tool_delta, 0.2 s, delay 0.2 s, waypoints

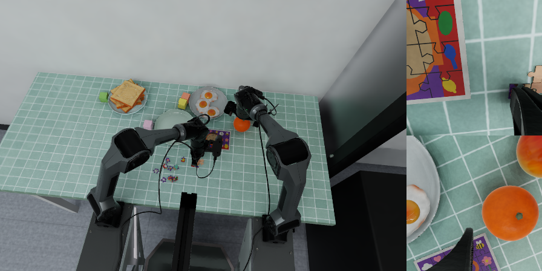R 180 878 543, 12 97 22, 88 0 -48, 99. L -4 962 411, 0 100 1, -20 1 -98, 0. Camera 979, 2 89 46, 100 -2 0

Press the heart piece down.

R500500500500500500501 L499501490500500499500
